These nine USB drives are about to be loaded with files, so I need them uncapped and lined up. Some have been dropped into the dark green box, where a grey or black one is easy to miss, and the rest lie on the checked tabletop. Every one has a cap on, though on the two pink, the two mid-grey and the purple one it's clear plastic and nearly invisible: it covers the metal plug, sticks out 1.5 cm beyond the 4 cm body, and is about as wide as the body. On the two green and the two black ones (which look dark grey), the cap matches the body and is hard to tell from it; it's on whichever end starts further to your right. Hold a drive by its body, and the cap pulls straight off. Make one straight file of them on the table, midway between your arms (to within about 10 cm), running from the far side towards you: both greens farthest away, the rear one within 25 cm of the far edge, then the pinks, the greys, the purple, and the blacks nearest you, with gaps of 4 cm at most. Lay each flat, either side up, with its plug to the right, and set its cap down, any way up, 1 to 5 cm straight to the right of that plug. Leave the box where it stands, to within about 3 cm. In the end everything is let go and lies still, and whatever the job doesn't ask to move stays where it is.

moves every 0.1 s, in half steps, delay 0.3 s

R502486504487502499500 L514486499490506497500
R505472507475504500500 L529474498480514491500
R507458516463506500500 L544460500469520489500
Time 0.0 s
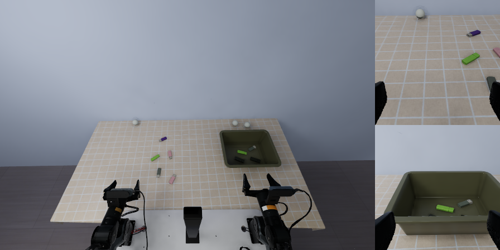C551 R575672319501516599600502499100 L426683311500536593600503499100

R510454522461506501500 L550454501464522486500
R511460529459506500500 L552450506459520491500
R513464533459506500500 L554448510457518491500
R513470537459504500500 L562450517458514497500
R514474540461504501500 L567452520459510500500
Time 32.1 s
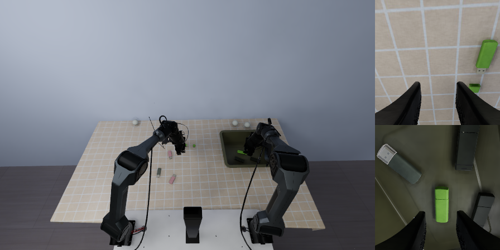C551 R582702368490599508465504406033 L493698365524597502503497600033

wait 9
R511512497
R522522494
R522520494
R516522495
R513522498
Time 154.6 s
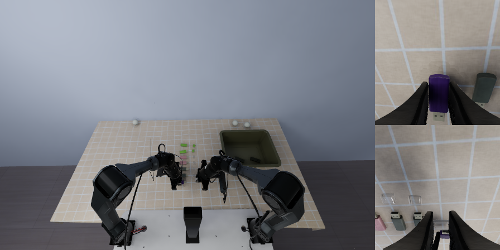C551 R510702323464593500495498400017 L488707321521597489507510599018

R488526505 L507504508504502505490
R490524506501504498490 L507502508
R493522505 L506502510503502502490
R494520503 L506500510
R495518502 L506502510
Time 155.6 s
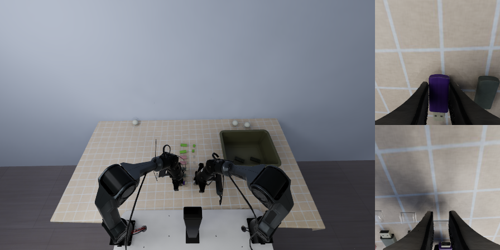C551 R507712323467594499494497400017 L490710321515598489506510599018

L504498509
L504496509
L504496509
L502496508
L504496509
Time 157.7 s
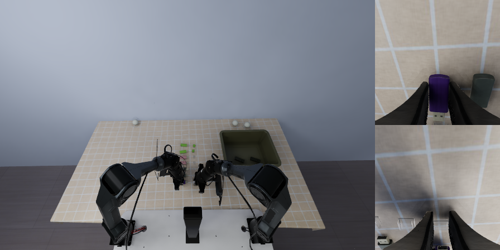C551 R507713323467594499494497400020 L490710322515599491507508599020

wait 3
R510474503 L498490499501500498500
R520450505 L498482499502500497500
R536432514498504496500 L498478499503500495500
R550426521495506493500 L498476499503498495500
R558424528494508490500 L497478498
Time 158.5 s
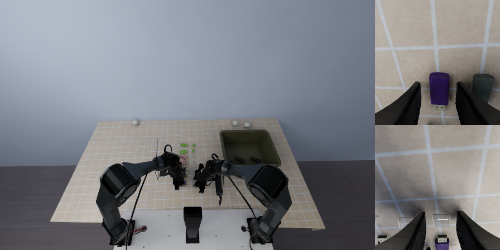C551 R509709323467594499494497400033 L491709322515598492507507600033

R543444522497506494500 L496484495500498496500
R549450523495508493500 L495484493
R558452528496510491500 L494480490498498495500
R569444537495512488500 L494476490499498493500
R555454529496508491500 L493480489498498495500
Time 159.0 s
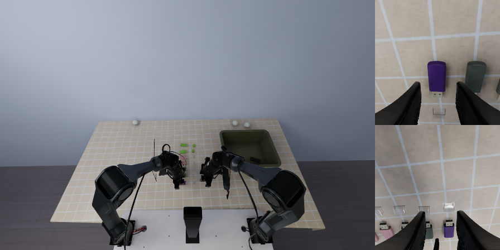C551 R517700327470595497491494401033 L491706322518598494507505600033

R557458530496508491500 L493480489498498495500
R565458532496510491500 L493476489499498493500
R574454540497512489500 L492472486499498493500
R561462530500508491500 L494478487498498495500
R561464530503508490500 L494478487497496494500
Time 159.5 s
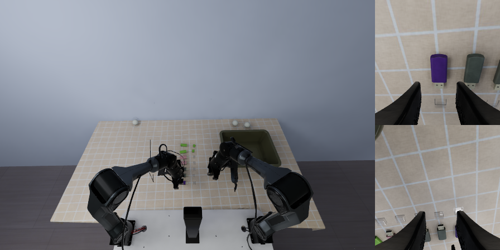C551 R529692334476597495482490402033 L491701322523597497507502600033

R568464534508510491500 L492476486498496492500
R579460543508512491500 L493472484499498490500
R562466533507508492500 L495478485499498493500
R564468534508508491500 L495482484498498495500
R570470535510510490500 L495484484498498495500
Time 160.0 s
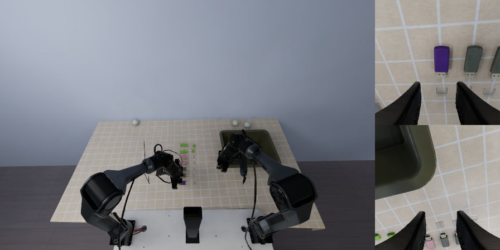C551 R540687340480598498475492404033 L490697321527596498505500600033

R582468542511512488500 L498484483499498493500
R566472533510508490500 L500488484498498495500
R566478533506508490500 L500488484498498495500
R573482537505510487500 L500486484499498493500
R584484543503512486500 L500484484499498493500
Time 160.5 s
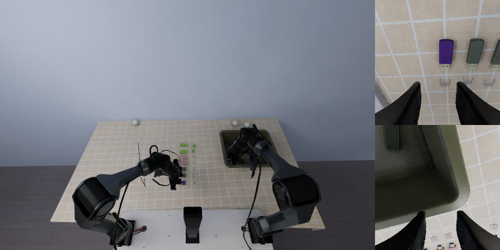C551 R553684347485599504467499405033 L490694319531595500505499600033

R566490533502510488500 L501488487499498493500
R562510528498510487500 L502492488
R564528529494512487500 L502494488500498496500
R570540535492514486500 L504494489501498494500
R553526528495510488500 L504494493
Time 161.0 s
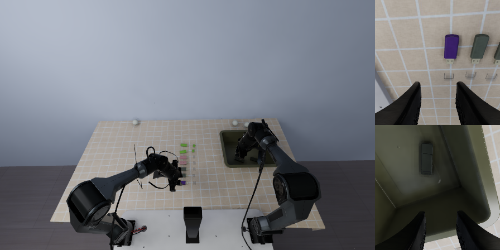C551 R565683354492599507461503408033 L490692317533594500504499600033

R536530522496508491500 L506500494
R522534517495508493500 L505502496
R519540515493510492500 L505504496
R518536513495508493500 L505504496
R516524512497506494500 L503506495
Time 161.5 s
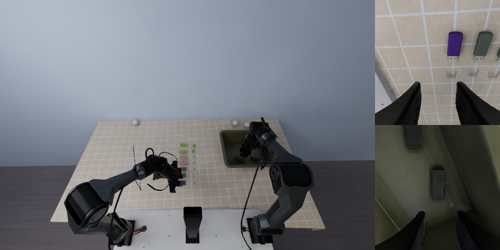C551 R572692357497600499457498410033 L491692316535594501503498600033

R512516511496504495500 L503506495
R511514509493504496500 L503508495499500497500
R509512508493504496500 L503508495
R509510505490502497500 L503510495
R509510500490502497500 L503510495
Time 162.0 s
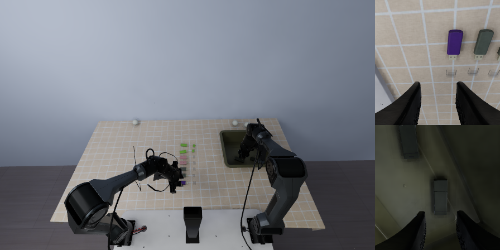C551 R574699358499600494454495411033 L491692316536593501504497600033

R509510500489502496500 L503510495
R509506500490502497500 L501510494
R509500500495502497500 L501508494
R509494500 L500508496
R509492500 L500506496
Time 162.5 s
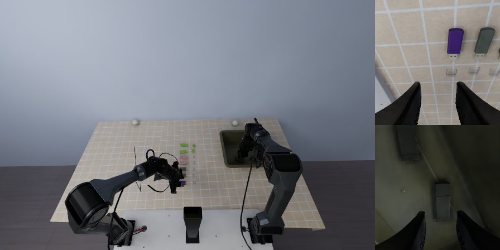C551 R574703359499599488454489412033 L492693316537593502504497600033

R509492500 L500506496
R509492500 L500506496
R509492500 L500506496
R507492499 L500506496
R506494501 L499506497
R504496500
R503496502
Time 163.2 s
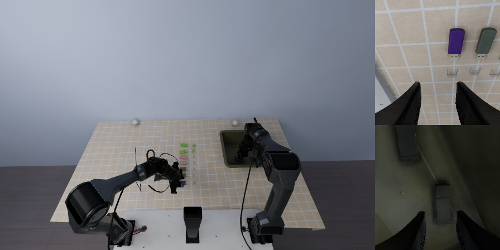C551 R574703358500599487454489412033 L492693316537593501504497600033

R502496501
R502496501
R503496499
R502496501
R502496501
R502496501
R502496501
R502496501
R503498499
hold
R515510495497500501500
R524520486496498500500
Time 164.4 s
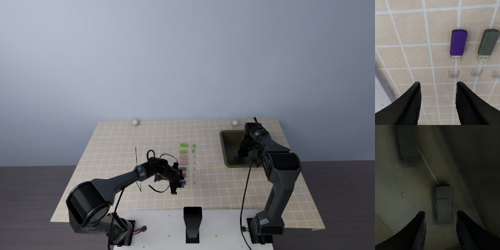C551 R575703358500599487453489412033 L492693315537593501504498600033

R523520488
R518528485493496501500
R513532489493496501500
R511534488495496502500
R510532490
R508528493497496501500
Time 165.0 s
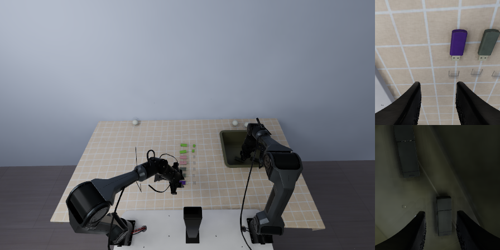C551 R578705357500599484452486413033 L492693315537593501504498600033

R506528494
R503528495
R503528495
R503524495
R502518497
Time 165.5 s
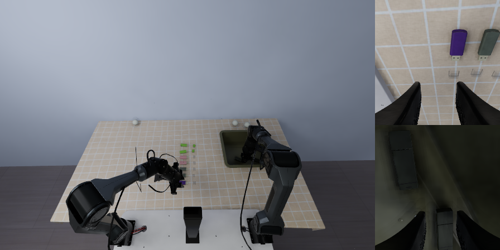C551 R580709356500598482453484413033 L492693315537593501504498600033

R502514497
R502512497
R502510497
R500510496
R500510496
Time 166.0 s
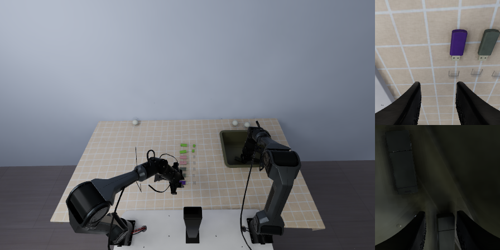C551 R580711356500598482453484413033 L492693315537593501504498600033

R500510496
R500510496
R500510496
R499510497
R500506500
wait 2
R500504500500500500466
R500504500500500500466
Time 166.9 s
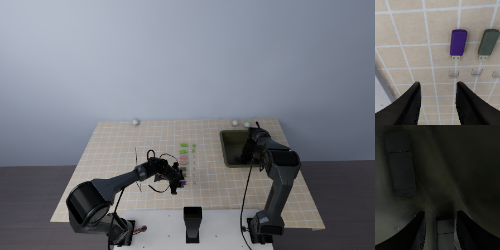C551 R580712355500598482454484413033 L492693315537593501504498600033

R500502500500500500481
R501502498500500500482
R500502500500500500482
hold
hold
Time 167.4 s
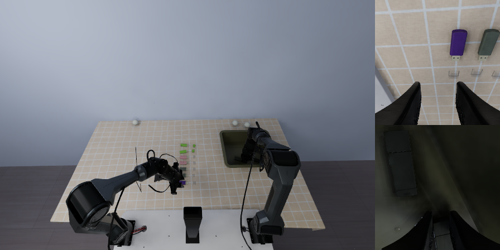C551 R580712355500598482454484413019 L492693315537593501504498600033

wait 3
R500478500505500498490 L501500498501500498509
R501454503513500498490 L501500498501500498509
R498426503521496500490 L500498500501500498505
R495408509527494501490
R495406509526492503490
R484408500522490506490
R474410490518490508490
R467412481516490509490
